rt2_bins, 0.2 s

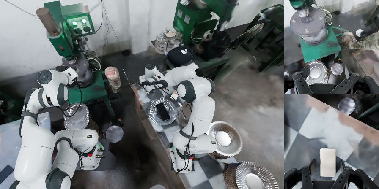R 543 -94 16, 0 -1 -100, 60 80 0, 66. L 350 411 382, 46 1 -89, -1 -100 -2, 89. Camera -193 -41 1245, 49 1 -87, 3 -100 1

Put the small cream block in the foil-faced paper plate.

0 127 128 128 127 128 128 78 128 128 128 128 128 128 0
